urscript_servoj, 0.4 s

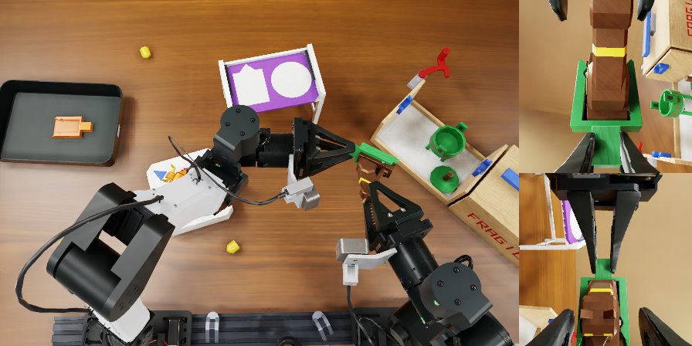R joints 35 7 21 -23 13 -85, 198 -155 246, 91 37 -17, 18 0 98, 43. L joints -34 105 50 53 56 81, 279 -122 229, -3 -100 -1, -18 1 -98, 18. Camera 29 22 903, 30 0 -95, -1 -100 0
servoj([0.6096, 0.1213, 0.3598, -0.4043, 0.2335, -1.4779]) # right
rq_move(140) # right
servoj([-0.5957, 1.8254, 0.8679, 0.9303, 0.9839, 1.4130]) # left
rq_move(208) # left

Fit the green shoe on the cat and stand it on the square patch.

servoj([0.6225, 0.1042, 0.3600, -0.4217, 0.2616, -1.4592]) # right
rq_move(138) # right
rq_move(248) # left
